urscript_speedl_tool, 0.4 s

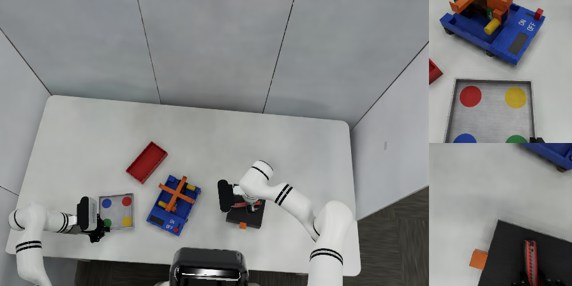R 117 1257 279, 0 100 1, -12 0 99, 16. L -361 1275 194, 39 92 4, 10 0 -99, 2. Camera 1323, 0 93 37, 100 0 0

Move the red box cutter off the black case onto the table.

speedl(in_tool([0.002, 0.000, -0.045, 0.00, 0.01, 0.00]), a=5) # right
rq_move(241) # right
speedl(in_tool([-0.022, 0.000, 0.047, 0.00, 0.00, 0.00]), a=5) # left
rq_move(255) # left
